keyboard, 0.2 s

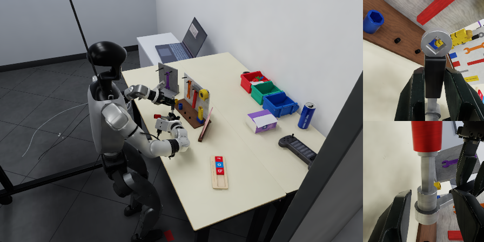R -60 843 1038, -34 19 92, 27 -92 29, 40. L -44 809 1109, 86 50 11, 46 -69 -56, 18. Camera 913, 0 64 77, 100 0 0

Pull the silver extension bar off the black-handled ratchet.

R> f1 w1 x40 L> w1 x18
